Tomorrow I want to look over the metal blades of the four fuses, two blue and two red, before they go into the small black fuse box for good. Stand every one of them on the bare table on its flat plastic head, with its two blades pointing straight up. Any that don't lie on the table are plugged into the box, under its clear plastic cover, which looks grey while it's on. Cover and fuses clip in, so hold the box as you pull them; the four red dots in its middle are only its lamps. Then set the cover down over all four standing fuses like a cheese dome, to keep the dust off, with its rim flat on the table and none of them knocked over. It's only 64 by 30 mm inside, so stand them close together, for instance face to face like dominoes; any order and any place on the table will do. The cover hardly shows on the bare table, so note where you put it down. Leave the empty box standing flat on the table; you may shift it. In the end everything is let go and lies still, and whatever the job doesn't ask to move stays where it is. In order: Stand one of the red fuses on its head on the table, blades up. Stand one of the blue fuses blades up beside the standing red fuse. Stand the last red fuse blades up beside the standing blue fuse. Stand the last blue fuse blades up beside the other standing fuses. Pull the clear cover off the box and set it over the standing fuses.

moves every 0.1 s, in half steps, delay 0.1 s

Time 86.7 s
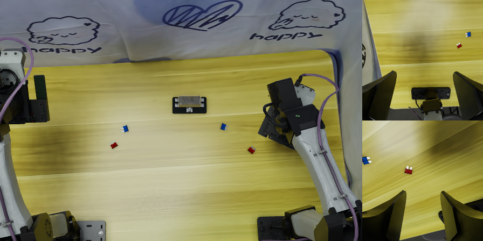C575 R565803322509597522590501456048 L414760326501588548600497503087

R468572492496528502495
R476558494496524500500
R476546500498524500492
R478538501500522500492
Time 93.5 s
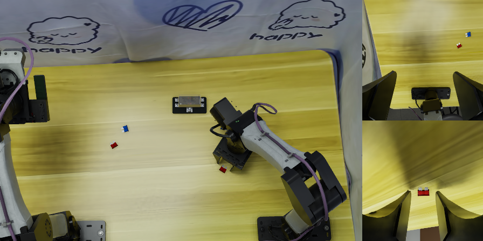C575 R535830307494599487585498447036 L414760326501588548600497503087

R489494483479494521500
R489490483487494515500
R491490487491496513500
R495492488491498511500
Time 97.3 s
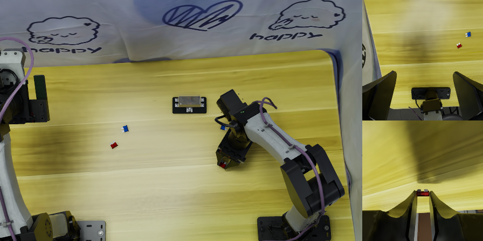C575 R533825307484597484586506450018 L414760326501588548600497503087

R505460486526482476490
R505468492528476476490
R502470502529470480490
R501470510529466482490
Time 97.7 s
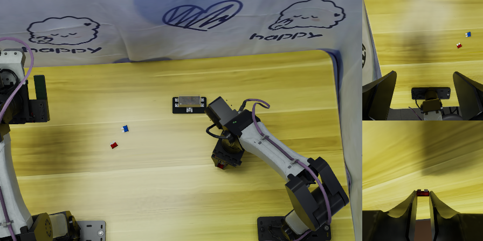C575 R531823305495600495592503461018 L414760326501588548600497503087

R499474514533462486490
R495474516535458488490
R489476519537456492490
R487480521538456494490
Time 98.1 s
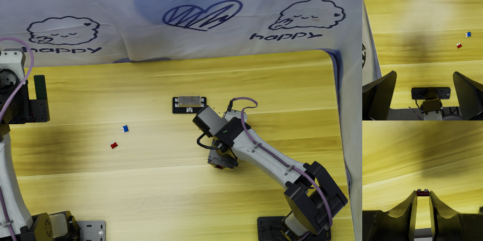C575 R529823305501600507598501480018 L414760326501588548600497503087

R486480523538456496490
R489480521540456499490
R487476521540456501490
R484474523540454503490
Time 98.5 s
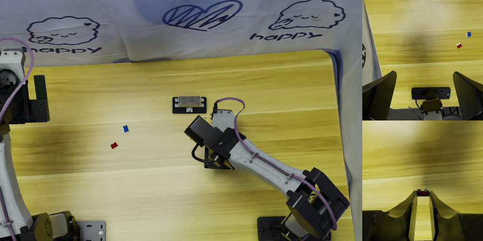C575 R527823306499598522600501502018 L414760326501588548600497503087

R480472525540454505490
R478472527542454507490
R476470525542456509490
R474468526541456511490
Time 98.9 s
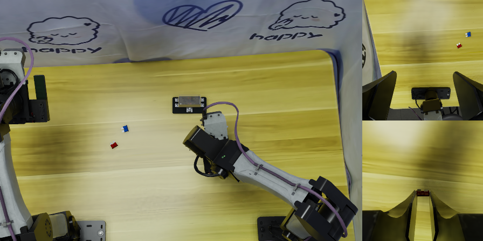C575 R526822307490593534597501524018 L414760326501588548600497503087

R470466528541456515490
R468466528541454517490
R466462526541454519490
R460460526541454521490
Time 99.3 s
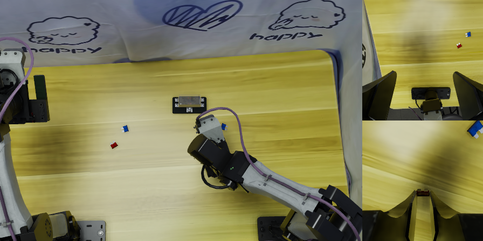C575 R524822308478587544590501544018 L414760326501588548600497503087

R456458525539452525490
R452456523536452526490
R451454521534450528490
R449452521534450532490
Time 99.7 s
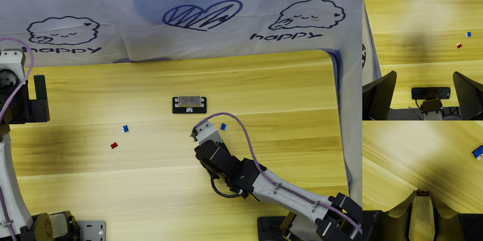C575 R522821309462579548578500563018 L414760326501588548600497503087

R450454523532450534490
R452456523532452536490
R449462521532450538490
R447466519532448540490
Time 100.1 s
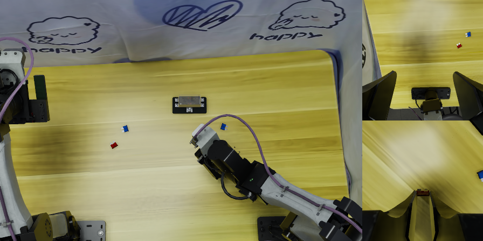C575 R520823310444570544563501577018 L414760326501588548600497503087

R445466517531448542490
R443464518531446544490
R443460514529446544490
R445450515529446546490
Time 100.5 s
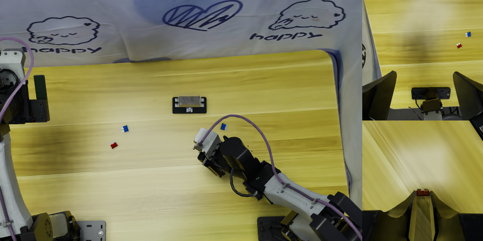C575 R517826312427559535546504589018 L414760326501588548600497503087

R445438513527444548490
R447434509527444548490
R452436503525444546490
R454436501523444546490
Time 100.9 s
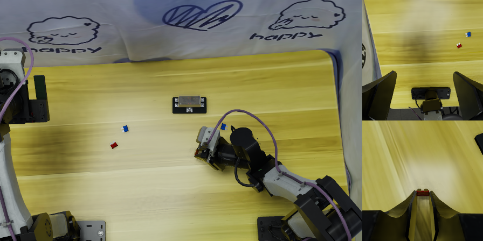C575 R513824313413544520525507597018 L414760326501588548600497503087

R456440503521444545490
R455440507521444547490
R461454508524456540490
R472466504522470531490
